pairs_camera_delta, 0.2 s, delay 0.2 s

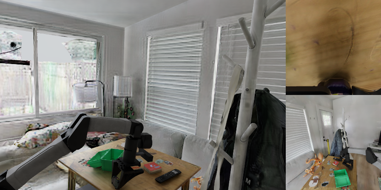R -115 375 822, -16 98 6, 51 14 -85, 74. Camera 502, 5 -99 -12

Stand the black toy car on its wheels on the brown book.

position x=+4 y=+4 z=+4 rotation rx=-0.3 ry=-0.5 rz=-0.6
